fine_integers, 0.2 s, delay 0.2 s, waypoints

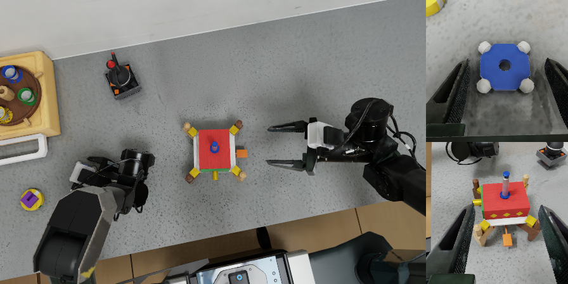R 306 -120 228, 26 91 -31, 96 -28 0, 59. L 362 325 22, 46 74 -49, 86 -52 1, 71. Camera 199 27 902, 20 -4 -98, -20 -98 0
30605,-11966,22762,-16739,-12524,-12127,5890,36199,32520,2150,-20542,-11683,-12046,7102

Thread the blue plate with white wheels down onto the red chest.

30603,-11962,22766,-16712,-12528,-12157,5981,36464,33229,1464,-20548,-11626,-11922,7216
